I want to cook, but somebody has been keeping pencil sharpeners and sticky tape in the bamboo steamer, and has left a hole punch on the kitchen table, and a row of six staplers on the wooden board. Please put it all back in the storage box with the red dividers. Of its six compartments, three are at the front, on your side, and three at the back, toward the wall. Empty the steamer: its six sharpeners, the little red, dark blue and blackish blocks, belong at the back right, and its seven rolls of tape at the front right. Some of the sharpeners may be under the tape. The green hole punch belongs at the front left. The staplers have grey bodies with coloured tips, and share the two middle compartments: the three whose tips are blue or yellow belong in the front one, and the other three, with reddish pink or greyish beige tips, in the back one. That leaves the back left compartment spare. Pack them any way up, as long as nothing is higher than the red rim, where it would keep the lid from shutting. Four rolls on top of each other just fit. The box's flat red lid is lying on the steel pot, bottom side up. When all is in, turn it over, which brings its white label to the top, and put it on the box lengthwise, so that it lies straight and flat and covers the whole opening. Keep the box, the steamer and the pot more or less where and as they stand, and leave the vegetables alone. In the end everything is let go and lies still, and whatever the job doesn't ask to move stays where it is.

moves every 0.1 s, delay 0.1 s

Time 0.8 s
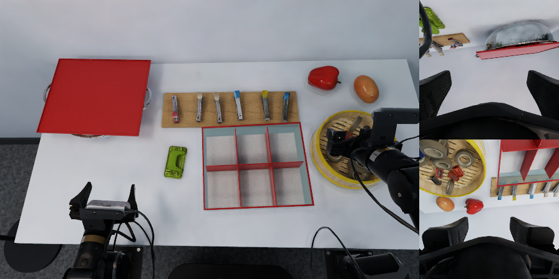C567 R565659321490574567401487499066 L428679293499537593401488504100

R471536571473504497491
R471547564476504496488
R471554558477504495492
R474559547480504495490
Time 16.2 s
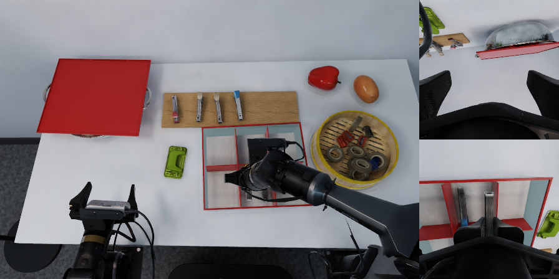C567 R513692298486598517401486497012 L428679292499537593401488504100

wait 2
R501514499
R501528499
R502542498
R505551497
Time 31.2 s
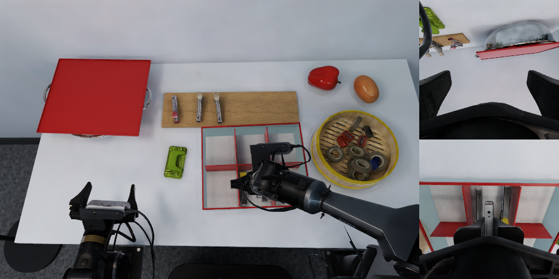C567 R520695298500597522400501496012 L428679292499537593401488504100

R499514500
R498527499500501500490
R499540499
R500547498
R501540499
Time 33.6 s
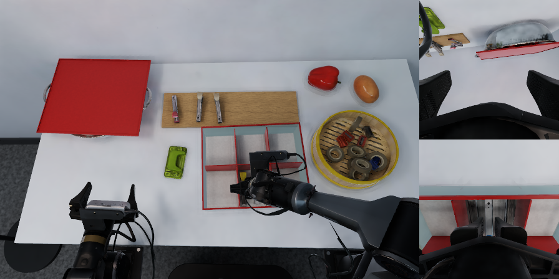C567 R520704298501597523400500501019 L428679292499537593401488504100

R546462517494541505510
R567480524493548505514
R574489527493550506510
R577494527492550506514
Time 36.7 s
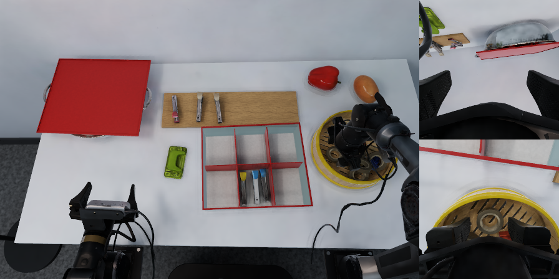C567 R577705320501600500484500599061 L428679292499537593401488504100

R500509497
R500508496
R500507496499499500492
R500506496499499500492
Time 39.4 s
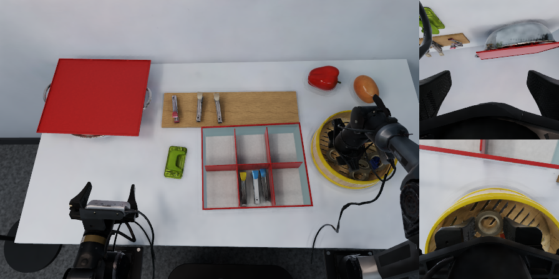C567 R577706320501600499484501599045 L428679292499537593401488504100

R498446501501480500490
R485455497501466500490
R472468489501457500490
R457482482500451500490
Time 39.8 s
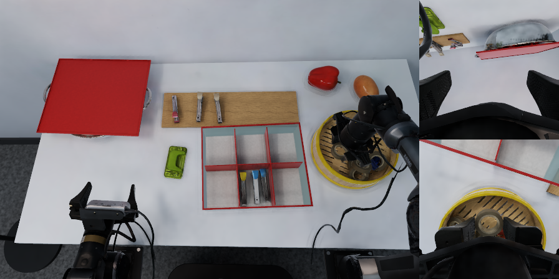C567 R575694319501600499463502593045 L428679292499537593401488504100

R449488478500450500490
R447493474500449500490
R449494474500450500490
R454498476500452500490
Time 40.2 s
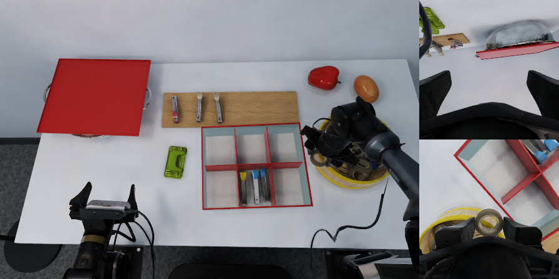C567 R559691312501600499419501559045 L428679292499537593401488504100

R459502479500455501490
R467506484500462501490
R472508488501468501490
R479507493501477501490
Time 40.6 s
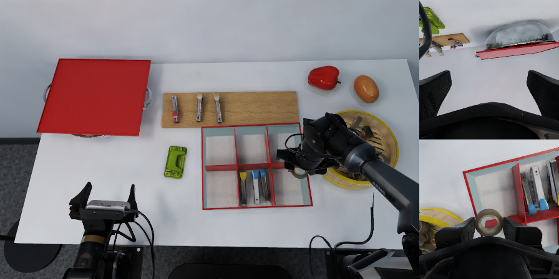C567 R547693305501600497401502516045 L428679292499537593401488504100

R484505495501484501490
R491502497501491501490
R494499499501495500490
R496498500501497500490
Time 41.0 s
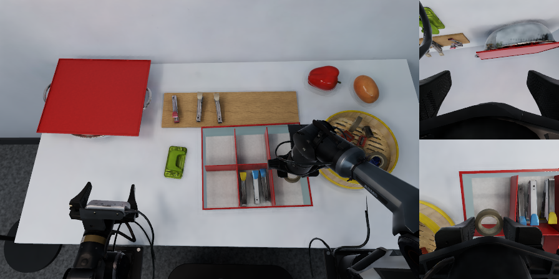C567 R543695304501600498400501500045 L428679292499537593401488504100

R496498500
R497498501
R497498501
R498498501
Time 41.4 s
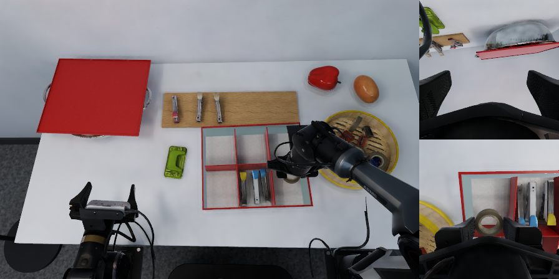C567 R542695303501600498400501499045 L428679292499537593401488504100

R498498501
R499498502
R499498502
R500498502
R500498502
R500498501
R500499501
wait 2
R500511501
R501524501
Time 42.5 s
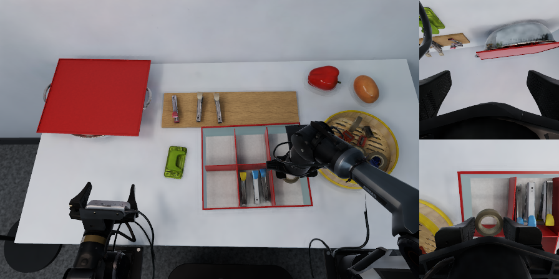C567 R542695303501600498400501498045 L428679292499537593401488504100

R502536502
R504543500
R505537500
R505530500
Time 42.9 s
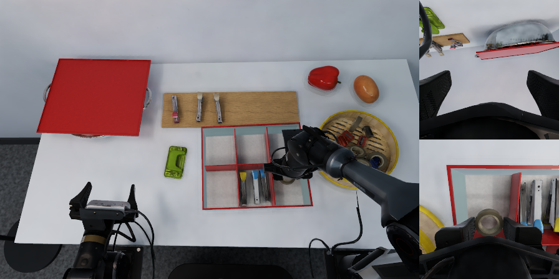C567 R541705305500600499400500497045 L428679292499537593401488504100

R505519499499500500506
R505512498
R505506497498501499514
R505504496
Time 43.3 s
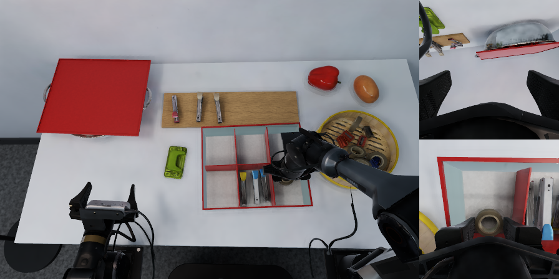C567 R541709306500600500400500496048 L428679292499537593401488504100

R504492496
R503479496498501499492
R507458498499505499494
R511442499499508500500
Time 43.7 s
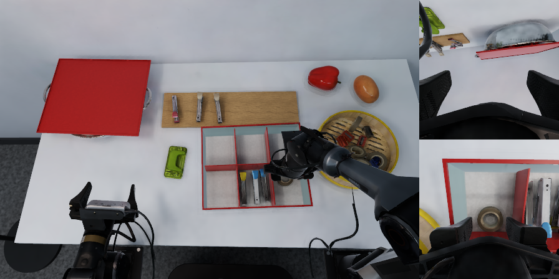C567 R542706305500600499400500496053 L428679292499537593401488504100

R537454501499512499500
R562472502499513499500
R578489502498514499507
R583498500498513498507
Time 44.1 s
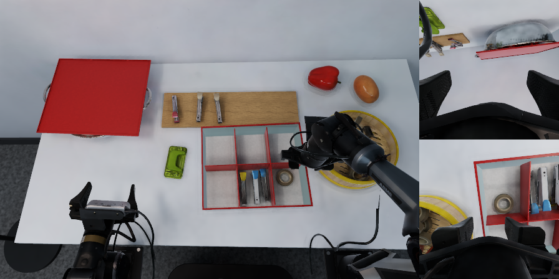C567 R554691308500600501400500509053 L428679292499537593401488504100

R577502498497512499506
R571502498498511499500
R558502497498508499500
R548502497498507500500
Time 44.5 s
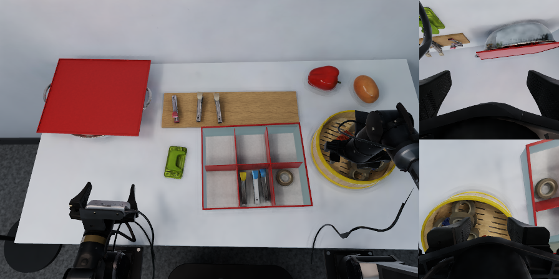C567 R579691310501600501403501523060 L428679292499537593401488504100

R533501497498505500500
R524501499498503500500
R512502498
R506502498
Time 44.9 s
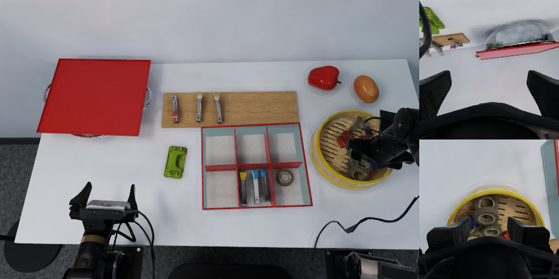C567 R590691310501600501404501528060 L428679292499537593401488504100

R503502497
R502502497
R502502497
R501502497
R501502497
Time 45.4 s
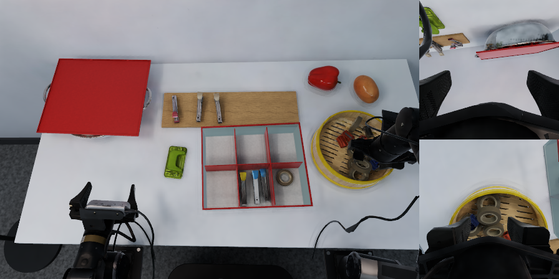C567 R591691309501600500404501528060 L428679292499537593401488504100

R501501498
hold
hold
hold
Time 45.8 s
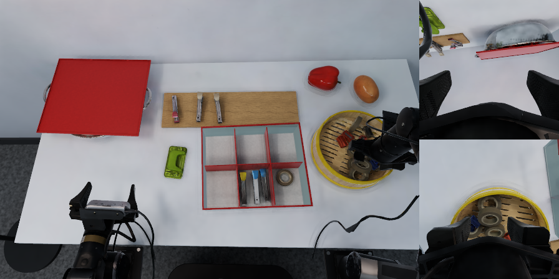C567 R591691309501600499404501529060 L428679292499537593401488504100

hold
R500511500
R500522500
R500526499
R500525500
R500516500
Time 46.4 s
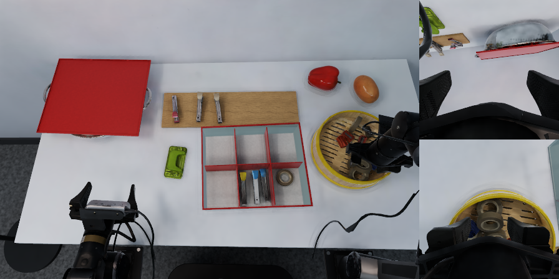C567 R591696308500600498404501529060 L428679292499537593401488504100

R501510501
R501506500
R500504500
R500503499501501500494
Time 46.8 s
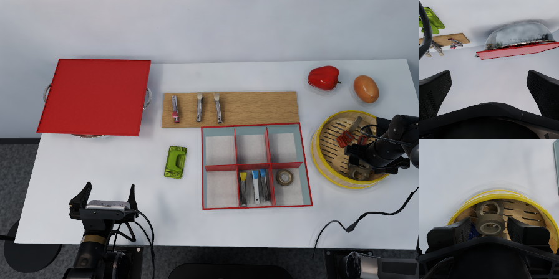C567 R591699309501600498404501529060 L428679292499537593401488504100

R500503499500501500495
R500502499500500500479
R499502499500500500481
R499502499500500500460
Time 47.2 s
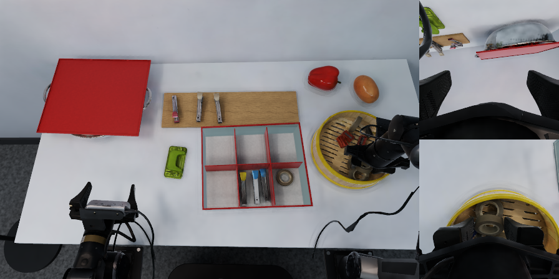C567 R591699309501600498404501529048 L428679292499537593401488504100

R500501499500500500460
R500501499500500500460
hold
hold
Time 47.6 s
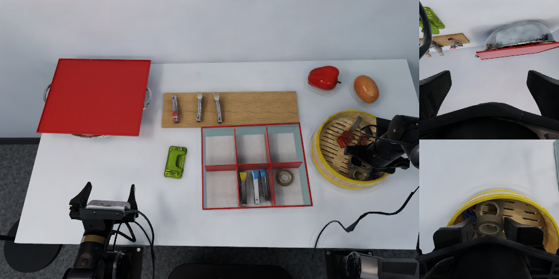C567 R591699309501600498404501529048 L428679292499537593401488504100

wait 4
R499485499
R499469500
R478460498504495500490
R456455498509490499490
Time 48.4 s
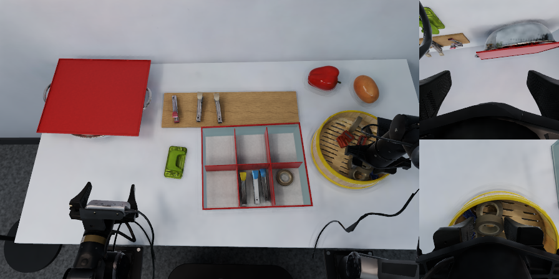C567 R590696308501600498404501528048 L428679292499537593401488504100

R431468495512486499490
R417481492512486500490
R415492488511487500490
R416495490511488500490
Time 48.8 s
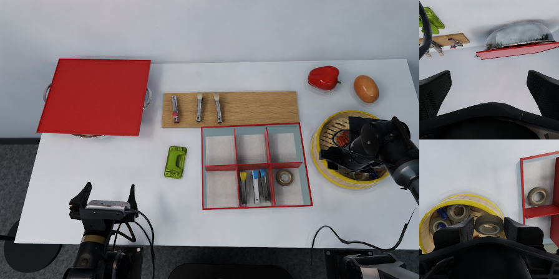C567 R569688306501600508401500513048 L428679292499537593401488504100

R431504494511490500490
R444512496510491501490
R462515499507494501490
R473513500505496500490
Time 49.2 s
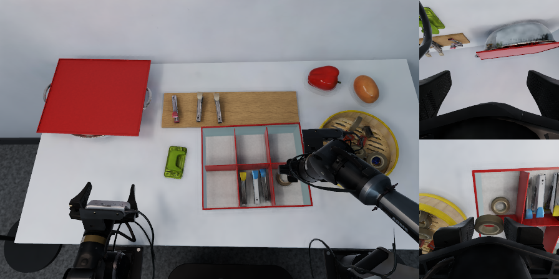C567 R546692302501598518400501500048 L428679292499537593401488504100

R484505502504498500490
R492500502503499500490
R496497503
R497496502
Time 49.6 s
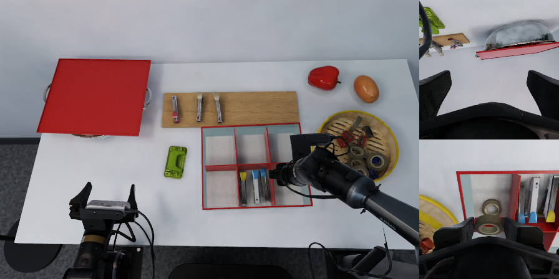C567 R543695302501598521400501499048 L428679292499537593401488504100

R496496502
R496496502
R497496502
R498496503
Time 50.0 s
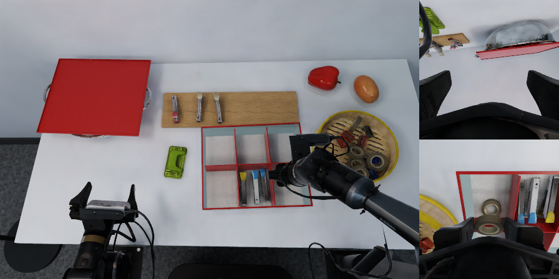C567 R542695302501598521400501498048 L428679292499537593401488504100

R498497503
R498497502
R499498501
hold
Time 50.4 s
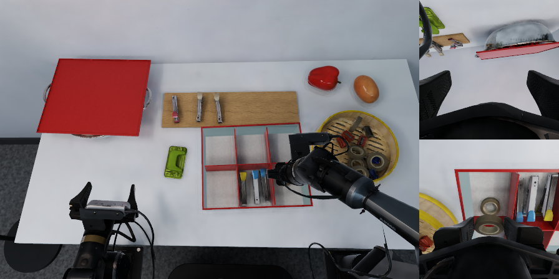C567 R542694303500598522400501498048 L428679292499537593401488504100

hold
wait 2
R500511500
R501522499
R502532500
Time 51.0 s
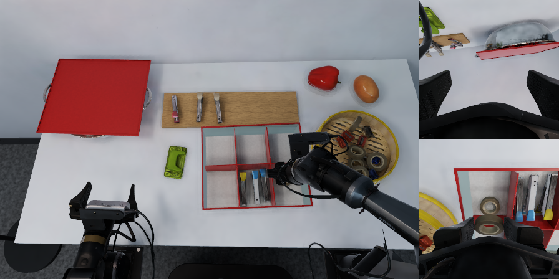C567 R542695303500598522400501498048 L428679292499537593401488504100

R503537501
R503532502
R503525502
R504515501500501501506
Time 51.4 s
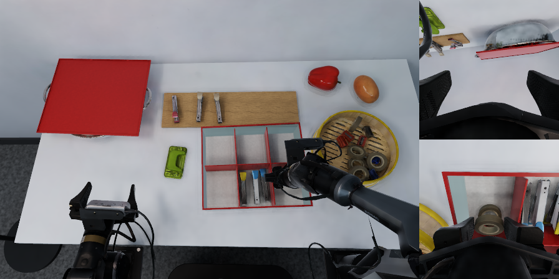C567 R542705304501598522400501497048 L428679292499537593401488504100

R504509500
R504505499500501500514
R503503498
R504490498499500500496
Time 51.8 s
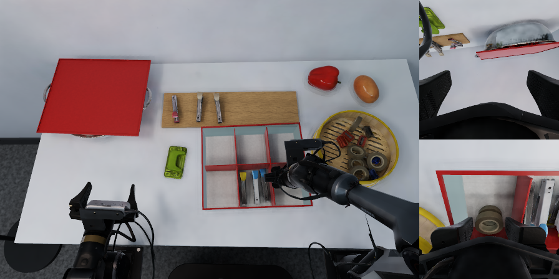C567 R542706305500597523400501497057 L428679292499537593401488504100

R503477498499500500491
R507454500496497499500
R511437502493495499500
R536448509491492499507
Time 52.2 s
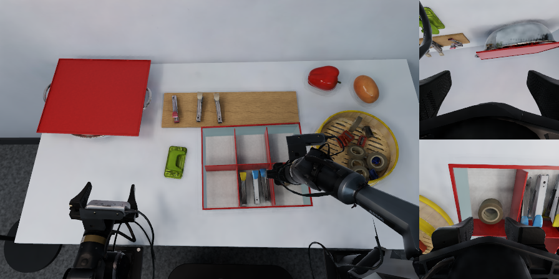C567 R543697306501598522400502495051 L428679292499537593401488504100

R559468514490491498507
R575487519489490498507
R578494521490489499500
R573498521491489500500
